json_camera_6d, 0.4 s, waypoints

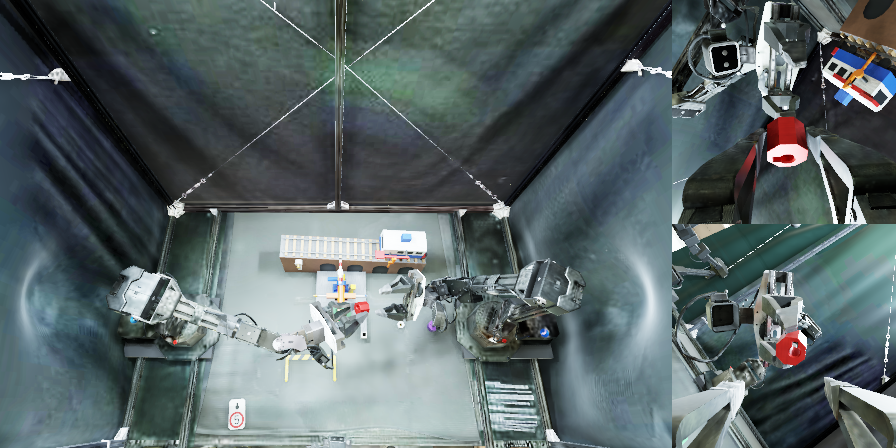R 118 205 982, -91 14 -39, 7 -87 -48, 62. L 61 217 945, 90 -23 38, -44 -37 81, 30. Camera 1228, 0 -44 -90
{"right": {"position": [0.118, 0.205, 0.982], "rotation": [0.405, 0.465, -0.787, 0.073, -0.875, -0.479], "gripper": 0.062}, "left": {"position": [0.061, 0.217, 0.945], "rotation": [0.048, 0.898, 0.438, -0.442, -0.374, 0.815], "gripper": 0.030}}

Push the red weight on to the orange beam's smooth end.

{"right": {"position": [0.111, 0.207, 0.968], "rotation": [0.451, 0.380, -0.807, 0.129, -0.923, -0.363], "gripper": 0.063}, "left": {"position": [0.062, 0.218, 0.947], "rotation": [0.049, 0.897, 0.440, -0.443, -0.376, 0.814], "gripper": 0.017}}
